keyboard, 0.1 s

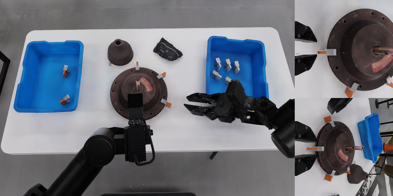R 150 729 279, -76 55 34, 40 0 92, 25. L -31 792 202, -1 92 39, 100 -1 5, 25. Camera 864, 0 93 38, 100 0 0

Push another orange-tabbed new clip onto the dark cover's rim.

L> a10 r3 w6
